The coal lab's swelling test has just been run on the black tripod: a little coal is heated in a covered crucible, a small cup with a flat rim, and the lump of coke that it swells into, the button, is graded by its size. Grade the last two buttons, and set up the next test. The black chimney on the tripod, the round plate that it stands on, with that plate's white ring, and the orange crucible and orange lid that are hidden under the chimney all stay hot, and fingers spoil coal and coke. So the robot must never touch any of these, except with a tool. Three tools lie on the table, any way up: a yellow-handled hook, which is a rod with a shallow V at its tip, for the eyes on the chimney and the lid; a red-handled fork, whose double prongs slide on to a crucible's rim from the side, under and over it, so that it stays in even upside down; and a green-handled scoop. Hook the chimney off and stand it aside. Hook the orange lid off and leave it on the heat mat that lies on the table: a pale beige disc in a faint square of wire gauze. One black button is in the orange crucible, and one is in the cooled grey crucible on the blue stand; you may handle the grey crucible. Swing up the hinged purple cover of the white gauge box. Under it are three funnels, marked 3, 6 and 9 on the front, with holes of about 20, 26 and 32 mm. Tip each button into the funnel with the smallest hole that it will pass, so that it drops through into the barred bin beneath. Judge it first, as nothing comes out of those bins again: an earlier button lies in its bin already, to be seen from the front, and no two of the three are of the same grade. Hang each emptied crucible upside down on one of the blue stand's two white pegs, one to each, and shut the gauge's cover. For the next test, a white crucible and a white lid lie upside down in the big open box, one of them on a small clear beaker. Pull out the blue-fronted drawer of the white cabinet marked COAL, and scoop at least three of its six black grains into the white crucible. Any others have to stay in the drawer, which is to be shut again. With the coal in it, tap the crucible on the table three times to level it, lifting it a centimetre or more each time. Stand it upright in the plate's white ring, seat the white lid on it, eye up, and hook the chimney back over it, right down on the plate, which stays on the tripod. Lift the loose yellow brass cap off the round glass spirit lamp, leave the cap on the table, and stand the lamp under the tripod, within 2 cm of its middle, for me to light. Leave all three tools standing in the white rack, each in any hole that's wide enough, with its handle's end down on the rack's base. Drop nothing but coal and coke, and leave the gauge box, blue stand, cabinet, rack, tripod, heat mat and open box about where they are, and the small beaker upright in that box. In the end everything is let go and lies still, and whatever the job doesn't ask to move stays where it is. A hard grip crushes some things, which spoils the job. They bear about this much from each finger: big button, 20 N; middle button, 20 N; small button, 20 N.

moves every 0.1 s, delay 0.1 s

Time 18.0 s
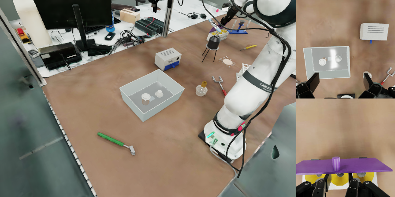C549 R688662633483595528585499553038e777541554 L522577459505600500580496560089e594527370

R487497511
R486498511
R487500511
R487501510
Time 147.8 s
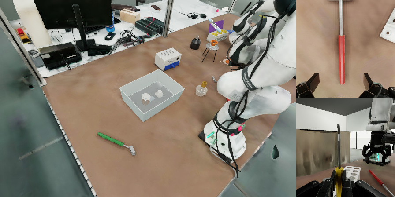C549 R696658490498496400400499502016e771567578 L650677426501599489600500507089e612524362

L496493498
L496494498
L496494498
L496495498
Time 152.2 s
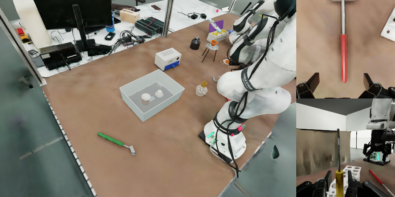C549 R696658493498496400400499502036e773566578 L649675425500600491600500507089e610524358

R494491551506504497500
R488489551511507494500e525474497
R485487544517510491500e527459484
R483486537520512490500
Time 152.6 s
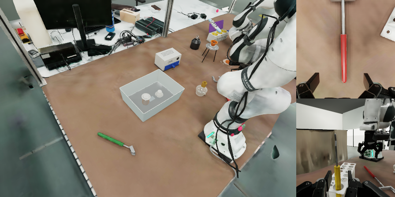C549 R693656505493501400400502507036e776562578 L649675425500600491600500507089e610524358

R483486529523514489500
R483485524523516488500
R484484524523517488500
R485484525523517488500
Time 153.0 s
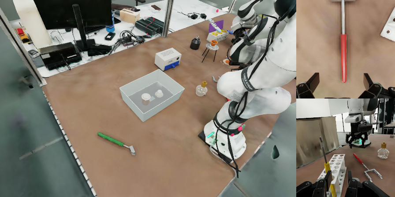C549 R687652514482521404403511521036e782550570 L649675425500600491600500507089e610524358

R485483528522517488500
R484481529522517488500
R483480530522518489500
R481479529522518489500
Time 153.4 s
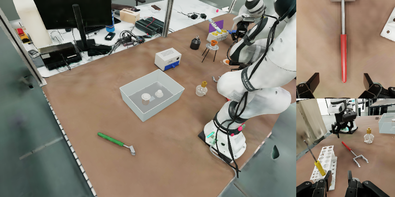C549 R682647521472544415409516538036e787537555 L649675425500600491600500507089e610524358

R481478528521518489500
R480477527521518489500
R480477527522517490500
R481477528522516489500
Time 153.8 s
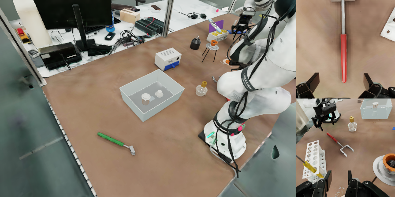C549 R675640530465566434421517559036e791530539 L649675425500600491600500507089e610524358

R481475529522515489500
R478472530521515489500
R476469530521516490500
R474468530520516491500
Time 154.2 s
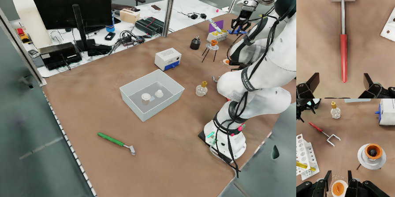C549 R672635537466582454431512572036e793528530 L649675425500600491600500507089e610524358

R474467530520516491500
R474467530520516491500
R479475523513511494500
R484484514506506497500
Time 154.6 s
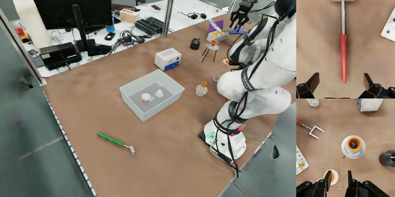C549 R665626545470594481446500584036e794527527 L649675425500600491600500507089e610524358

R490493509
R493498509
R493499509
R493499508
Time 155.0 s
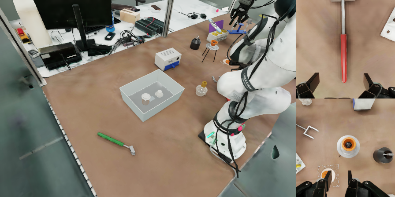C549 R665624545471594484448499585036e794527527 L649675425500600491600500507089e610524358

R493499507
R493500505
R494499504
R494499504
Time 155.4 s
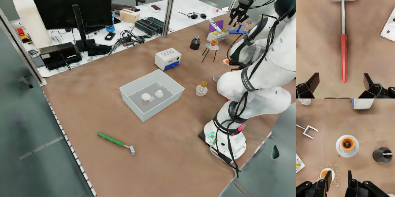C549 R664624546471594483448499585036e793527528 L649675425500600491600500507089e610524358

R495499504
R495499504
R495499504
R495499504
R495499504
R495499503
R496500502
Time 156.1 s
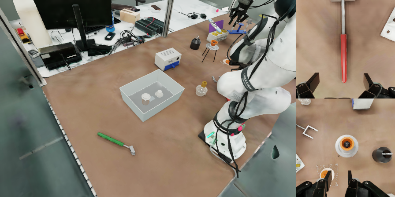C549 R664624547471594483448500585036e793528529 L649675425500600491600500507089e610524358

R497500500
hold
hold
hold
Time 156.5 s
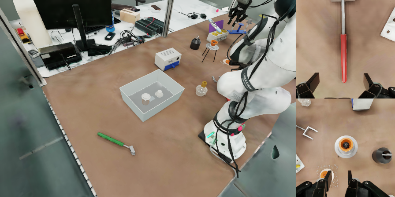C549 R663624547471594482448501585036e792528531 L649675425500600491600500507089e610524358

hold
hold
hold
hold
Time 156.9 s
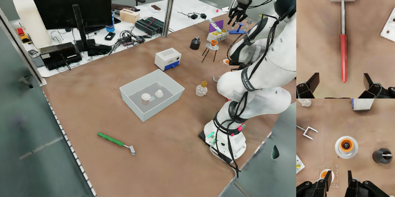C549 R663624547471594482448501585036e792528531 L649675425500600491600500507089e611524359

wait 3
L500512499
L501524497
L501535496
L502542495
L502539495
L503536496
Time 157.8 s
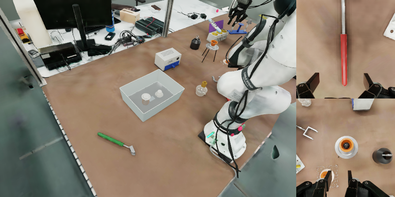C549 R663624547471594482448501585036e792528531 L648680424500600492600501506089e613525363

L503532497
L504525499
R502501500 L504522499
R502502500 L505520499
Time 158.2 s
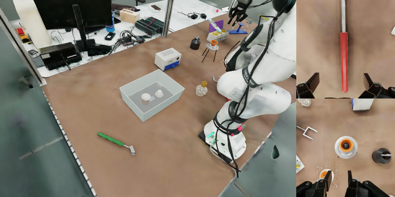C549 R663624547471594482448500585036e792528530 L648687423499600491600502506089e617526371

R501502500 L505519500
R501502500 L505520500
R501502500 L505520500
R501502500 L505520500
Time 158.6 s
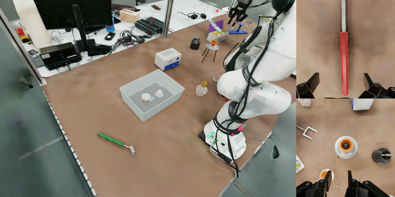C549 R663624547471594482448500585036e792528530 L648690423499600491600502506089e619527374

R501502500 L506519500
R501502500 L506516500
L506513500
L505511500
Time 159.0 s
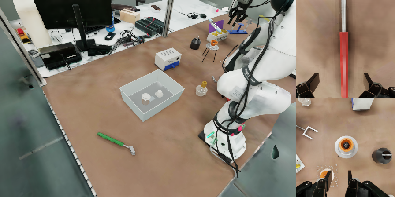C549 R663624547472594482448500585036e792528530 L648693423499600491600502507089e620528377

L505509500
L505509500
L505509500
L505509500
L505509499
L505509499
L504509499
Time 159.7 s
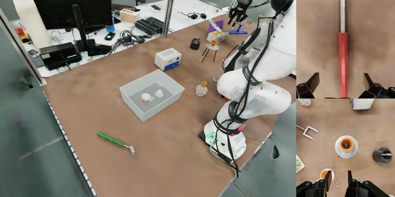C549 R663624547472594482448501585036e792528530 L648693423499600491600501507089e621528377

L503508499
L503507499
L503506500
L503506500
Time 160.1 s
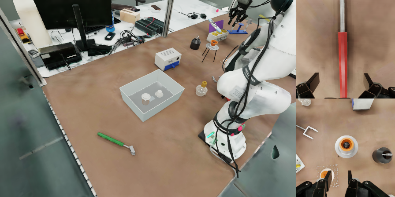C549 R663624547472594482448501585036e792528530 L648694423500600491600501507089e621528378

L502505499
L502505500
L502504500
L502504500
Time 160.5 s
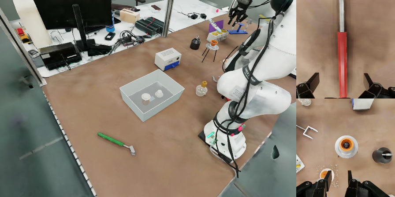C549 R663624547472594482448500585036e792528530 L648694423500600491600501507089e621529379

L502504500
L502504500
L502504500
L502504500
L501503500
hold
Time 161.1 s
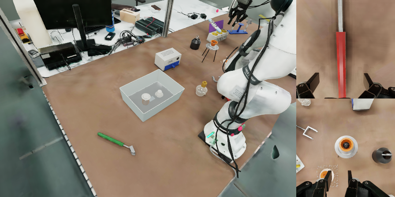C549 R663624547471594482448500585036e792528530 L649695423500600491600500507089e622529379

hold
hold
hold
hold
L499499500500500500460
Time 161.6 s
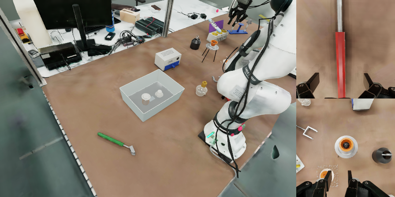C549 R663624547471594482448500585036e792528530 L649695423500600491600500507089e622529380

L499499500500500500460
L499499500500500500460
L499499500500500500460
L499499500500500500460
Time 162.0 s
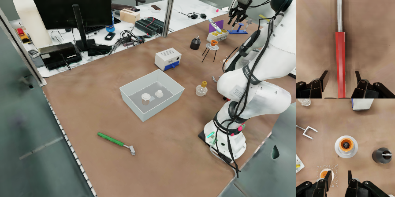C549 R663624547471594482448500585036e792528530 L649695423500600491600500507052e622529380

L499499500500500500460
L499499500500500500468
L499499500500500500483
L499499500500500500484
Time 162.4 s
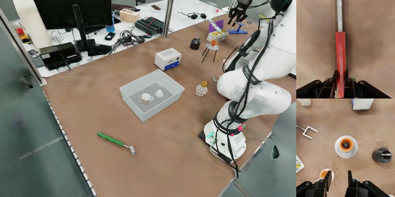C549 R663624547471594482448500585036e792528530 L649695423500600491600500506016e622529380

L499499500500500500484
L499499500500500500484
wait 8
R497495490495507500510 L500485499
R494490480489513500510 L500470499
R492486472485517500509 L501456502
R490482467482518500500 L501445506501499500490
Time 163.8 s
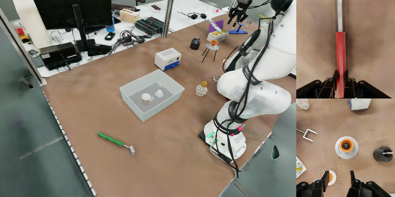C549 R662623544470593479456506590046e792528530 L649692423501600490600500506016e620528375

R492484472485514500500 L500450507
R493484474485512499500 L500454515503495500490
R494484474485511499500 L500459522504493499490
R494483473484512499500 L501461529504491499490
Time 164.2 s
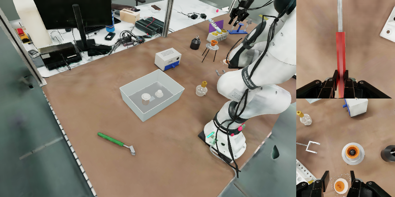C549 R660620539467591474469516594046e793528528 L651680426503600492600498508016e614525364

R495485478487509499500 L500471524503493500490
R495483477487509499500 L501470527503492500490
R495482475486509499500 L502469529504490499490
R494481472484510499500 L504465534505488498490
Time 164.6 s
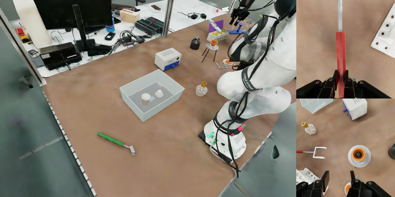C549 R659617533464588468480527594046e793527527 L653670434507600496599494515016e611524358

R495483477487508500500 L502470528504490499490
R495482477486508500500 L502468528504489498490
R495482476485509499500 L502466529504487498490
R495481473484510499500 L503463532505485496490
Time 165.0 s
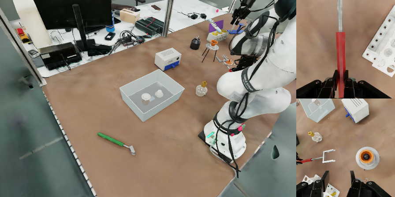C549 R657615529461584463488536593046e794527526 L655663442510600502597490523016e609524356

R496484477487508499500 L502469526504488497490
R496483476486508499500 L503468526504487496490
R497482475485509498500 L504466526504485495490
R497480473483510498500 L505462530504483494490
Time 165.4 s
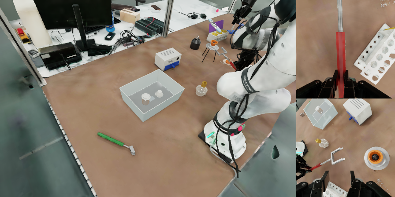C549 R656611523458580457498546589046e794527525 L656654450513599509593485532016e608524354

R498484478487507499500 L504470523503487495490
R498483477487507499500 L504468523503487494490
R498482475485508499500 L505467524503485492490
R498480473483509498500 L505464527504484491490
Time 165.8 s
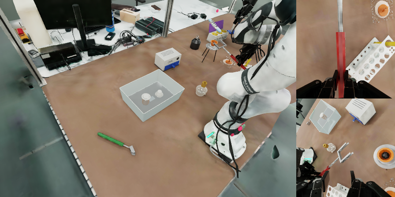C549 R655607517455575451507558581046e795527523 L658645458517597516587477543016e607524352

R498479472482510498500 L505460530505482490490
R498477471481510497500 L505458531506482490490
R499478473482510498500 L505461530506482490490
R499477472482510498500 L504460530506482489490
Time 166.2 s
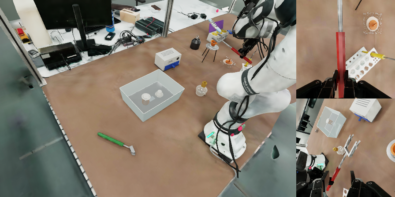C549 R654603511452569445516568572046e796526521 L660635465522595523579469553016e606524350

R499477471481510497500 L504459531506482489490
R499478473482509497500 L503462529505483489490
R500482480487506499500 L503460529506483488490
R500487487491503500500 L503461528506483488490
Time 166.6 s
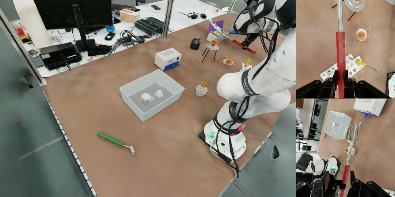C549 R653599505448561441524577558046e798526518 L661624473527591532566458562016e606524348

R500490492494501501500 L502463526505484489490
R500491494495500501500 L501473519503488491490
R499491494495500501500 L501476517503489492490
R499490494496500501500 L501479515503490493490
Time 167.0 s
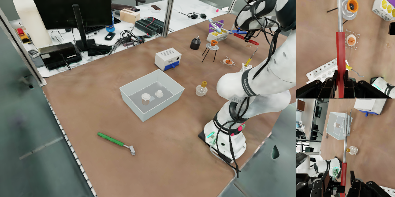C549 R653598504447560440526579556046e798526517 L662614480531586541553449567016e605524346

R499490494496500501500 L501480515502490493490
R499490494496500501500 L501482513502492494490
R499490494496500501500 L501483512502493494490
R499490494496499501500 L501485511502493495490
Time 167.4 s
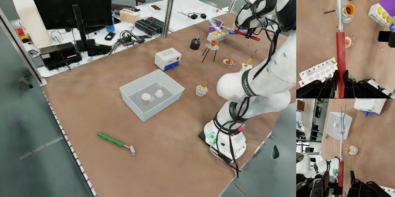C549 R653598504447560440526579556046e798526517 L662611482531584544548446569016e605524346

R499490494496499502500 L501486510501493495490
R499490494496499502500 L501487510501493495490
R499490494496499502500 L501487510501494495490
R499490494496499502500 L501489509501495496490
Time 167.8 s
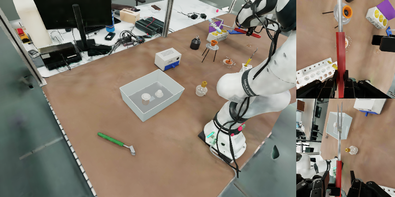C549 R653598504447560440527579556046e798526517 L662608484532582547543443570016e605525346

R499490494496499502500 L501492507501496497490
R499491496497499502500 L501494506501496497490
R499493498 L501495505501497497490
R499495500 L501496504500497498490
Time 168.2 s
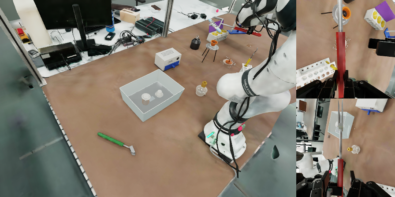C549 R654597502447558438526580553046e798526517 L662606485533582548541442571016e605525346

R498496501 L501496503500497498490
R498497502 L501497503500497498490
R498497502 L501497503500497498490
R498497502 L501497503500497498490
R498497502 L501497503500497498490
R499498502 L501497503500497498490
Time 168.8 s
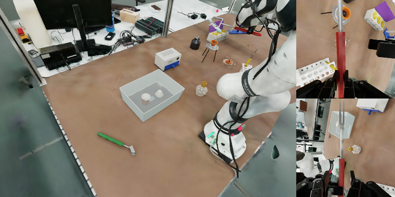C549 R653596502447558438526581553046e799526516 L662606485533581548541442571016e605525346

R499499502 L501497503
L501497503
L502498502
L502499501
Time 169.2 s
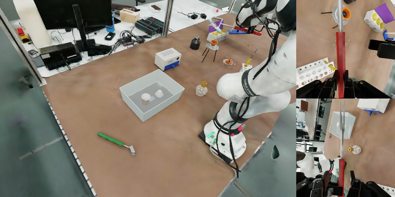C549 R653596502447558438525581553046e799526516 L662606486533581549538442572016e605525346

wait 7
R493506492498501499500
R487511485497502498500
R487512486497502498500
R483514483496502498500
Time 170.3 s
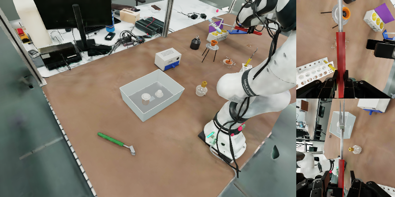C549 R652598501447557437525581553046e797526518 L662605486533581549538441572016e605525346

R482513483496502498500
R484510486497503498500
R485510486498502498500
R486509487498502498500
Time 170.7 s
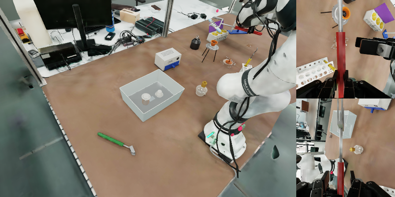C549 R650600498447556436526582551046e795527521 L662605486533581549538441572016e605525346

R488507489
R489507489
R489507490
R490508490
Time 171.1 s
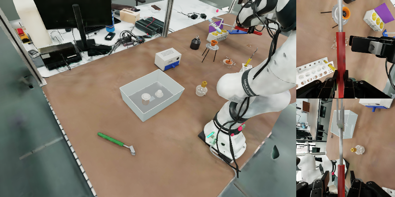C549 R648602496447555435526583549046e793527524 L662605486533581549538441572016e605525346

R490509490
R490509490
R490509490
R492508492
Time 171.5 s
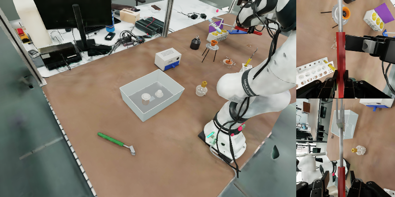C549 R646603494446554435526584548046e791528526 L662605486533581549538441572016e605525346

R493507493
R495506495
R495505496502501498500
R496504496502501498500
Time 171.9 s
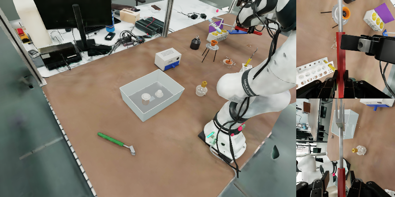C549 R645604493446554435526584548046e790528527 L662605486533581549538441572016e605524346

R496504496502501498500
R496504496502501498500
R496505496502501498500
R496505496502501498500
R496504496
R497503497
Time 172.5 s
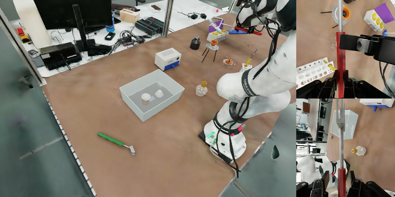C549 R645604493446554436526584548046e790528527 L662605486533581549538441572016e605524346

R497503497
R497503497
R497503497
R497503497
R497503497
R498503497
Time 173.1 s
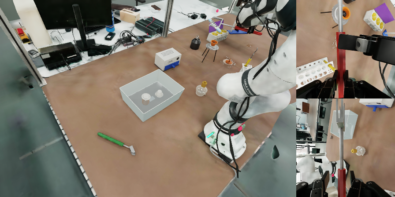C549 R645604492446555436527583549046e790528527 L662605486533581549538441572016e605524346

R498502498
hold
hold
hold
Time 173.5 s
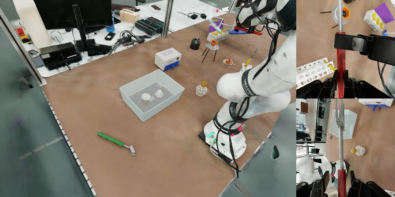C549 R644605492446555436528583549046e789529528 L662605486533581549538441572016e605524346

R501500501501500500460
R501500501501500500460
R501500501500500500460
R501500500500500500471
